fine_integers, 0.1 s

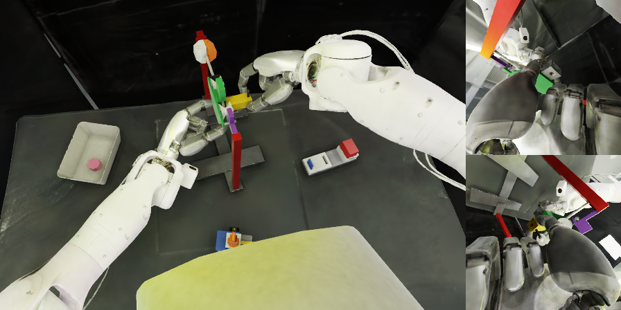R 546 -65 247, -9 49 -86, -100 -7 7, 21, tips -48 -81 197, -45 -110 197, -27 -77 97, -7 -79 92, 11 -86 82. L 536 -8 206, 11 -99 0, 99 11 -8, 30, tips -49 74 196, -49 114 195, -27 78 98, -6 80 93, 13 86 84. Camera 171 32 800, 41 -7 -91, -17 -99 0
54624,-6483,24744,-20062,19138,6081,2103,-4762,-8101,19660,-4492,-11020,19684,-2719,-7688,9667,-738,-7913,9168,1132,-8633,8150,53634,-780,20630,10823,13229,-11854,2955,-4864,7397,19557,-4900,11426,19548,-2657,7793,9848,-550,7957,9349,1251,8551,8410

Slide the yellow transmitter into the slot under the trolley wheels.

54582,-6132,24743,-20042,19122,6054,0,-4762,-8099,19661,-4492,-11021,19684,-2722,-7692,9663,-746,-7925,9154,1132,-8634,8150,53642,-775,20643,10815,13225,-11842,0,-4881,7364,19567,-4898,11418,19546,-2657,7793,9848,-545,7947,9360,1251,8552,8410
